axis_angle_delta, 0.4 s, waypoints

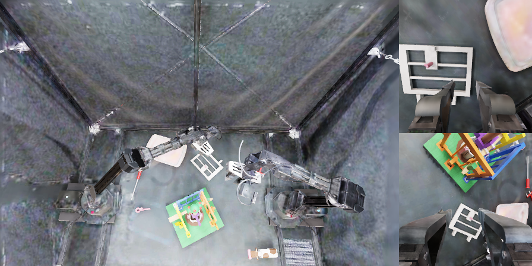R 62 -157 275, -16 42 -89, 24 89 38, 34. L 268 -25 69, -1 -2 -100, 70 71 -2, 32. Camera -197 -1 1249, 44 -2 -90, 2 -100 3

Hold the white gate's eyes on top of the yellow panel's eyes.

right position: 0.0 0.0 0.0; rotation: 0.09 0.28 -0.95 0.1; gripper: 3.5
left position: 0.4 0.3 -1.8; rotation: 0.52 -0.33 -0.78 1.9; gripper: 3.2
